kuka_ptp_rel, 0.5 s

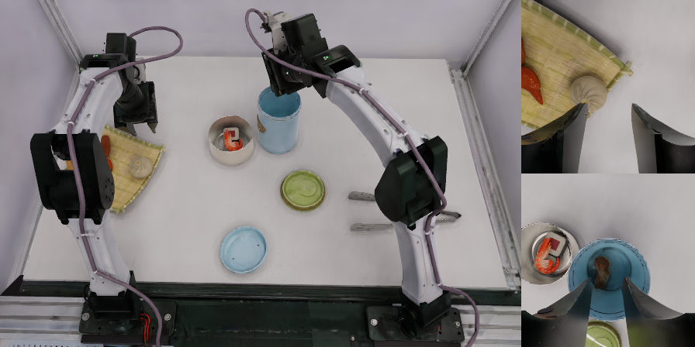R joints 31 124 125 -43 0 0, 485 -11 215, 63 38 -67, 52 -85 0, 27. L joints 1 114 99 -56 -1 -8, 426 314 126, 34 3 -94, 17 -98 3, 40. Camera -175 13 945, 50 2 -87, 2 -100 0

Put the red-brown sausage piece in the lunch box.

R: GRIP(26.1)
L: PTP_REL {A1 7.71, A2 -0.71, A3 -1.68, A4 2.73, A5 0.84, A6 5.12}
L: GRIP(40.2)
